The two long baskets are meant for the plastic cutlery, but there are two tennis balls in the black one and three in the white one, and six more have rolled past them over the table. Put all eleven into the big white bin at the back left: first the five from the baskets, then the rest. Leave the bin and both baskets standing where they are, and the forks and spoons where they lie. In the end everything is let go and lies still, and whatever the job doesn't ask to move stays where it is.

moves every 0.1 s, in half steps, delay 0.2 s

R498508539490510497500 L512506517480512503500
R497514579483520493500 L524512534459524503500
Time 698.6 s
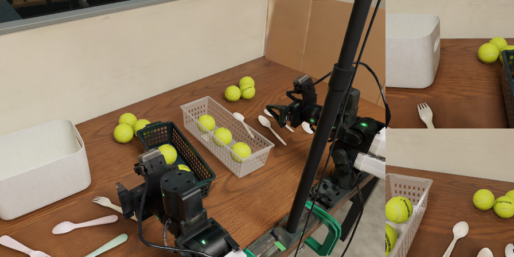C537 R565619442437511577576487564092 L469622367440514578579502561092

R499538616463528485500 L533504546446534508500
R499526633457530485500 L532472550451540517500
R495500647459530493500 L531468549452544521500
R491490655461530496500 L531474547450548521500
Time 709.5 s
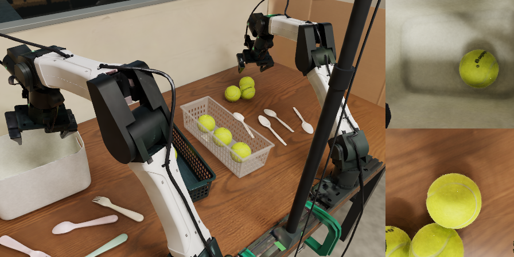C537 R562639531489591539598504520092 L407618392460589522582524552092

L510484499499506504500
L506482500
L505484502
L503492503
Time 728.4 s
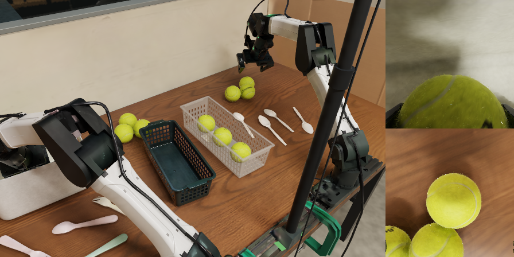C537 R562639531489591539598504520092 L387651403482581556590490543065

hold
hold
hold
L504464492
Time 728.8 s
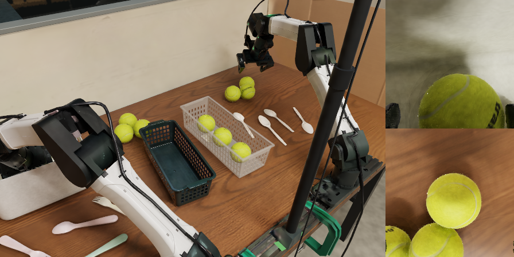C537 R562639531489591539598504520092 L387652403482581557590490543077

L510432486
L528394476487494506515
L532350470479490520515
L535324459470484531507
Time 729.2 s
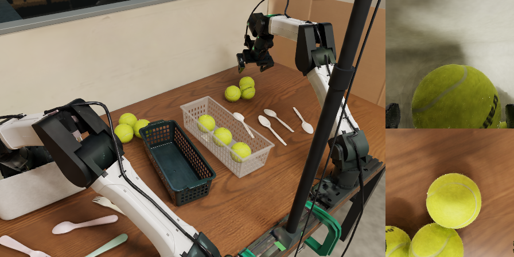C537 R562639531489591539598504520092 L391652401487583554589486543081

L545320459464482536500
L553342452460482532500
L553362446460480531500
L525402456471484527500
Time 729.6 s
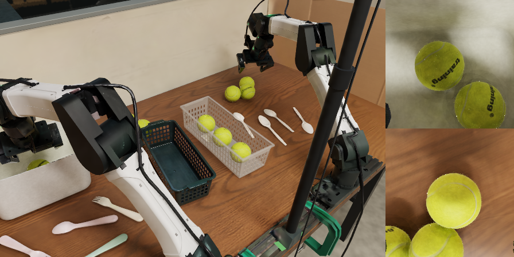C537 R562639531489591539598504520092 L399631396479589540587499549092

L500428470485488524500
L488448479494492519500
L490454482496494514500
L494454487498494513500
